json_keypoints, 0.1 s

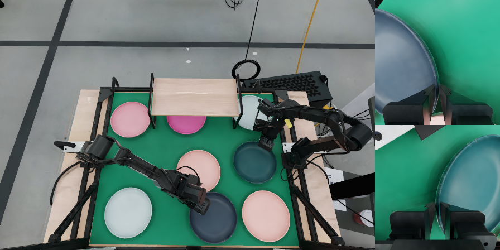R 65 -326 31, -36 20 -91, -78 48 41, 7. L -198 3 35, -22 -35 -91, 46 79 -42, 6. Camera -276 28 1013, 41 0 -91, 1 -100 0
{"right": {"points": [107.4, -349.9, 140.9, 74.9, -332.4, 26.0, 54.2, -319.6, 36.9]}, "left": {"points": [-171.5, 44.9, 144.3, -191.9, 12.6, 29.9, -203.6, -7.5, 40.5]}}

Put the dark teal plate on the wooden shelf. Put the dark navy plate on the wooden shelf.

{"right": {"points": [117.1, -344.6, 167.0, 79.3, -323.6, 54.7, 63.9, -314.1, 63.4]}, "left": {"points": [-161.1, 48.2, 171.3, -184.4, 10.0, 59.5, -193.4, -5.4, 68.4]}}
